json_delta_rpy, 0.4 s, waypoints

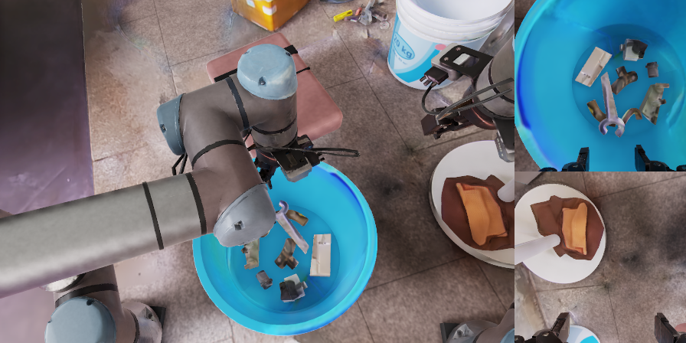R 353 -286 349, 31 -12 -94, -12 98 -16, 87. L 315 33 232, -1 0 -100, -49 87 0, 51. Camera -2 -11 874, 45 13 -88, 6 -99 -11

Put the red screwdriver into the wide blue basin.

{"left": {"position": {"x": 193.4, "y": 61.2, "z": 8.0}, "rotation": {"roll": -0.1, "pitch": 0.0, "yaw": -10.3}, "grip": 0.57}}
